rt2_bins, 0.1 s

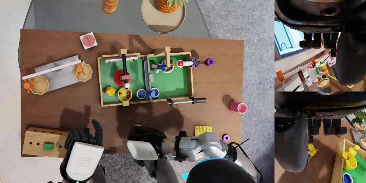R 131 22 195, 31 13 -94, 39 -92 0, 39, tips -30 -70 206, -29 -125 216, -11 -72 124, 12 -75 124, 33 -86 130. L 180 194 316, 68 -12 -72, 60 -47 64, 33, tips 4 77 200, 4 127 207, 10 76 122, 32 81 120, 54 87 122. Camera 314 189 1016, -4 -18 -98, 3 -98 18

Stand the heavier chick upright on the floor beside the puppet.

0 128 128 128 128 128 129 178 128 128 128 128 130 128 128 128 128 128 128 128 128 128 128 128 128 128 128 128 128 180 128 128 128 128 128 128 128 128 128 128 128 128 128 128 128
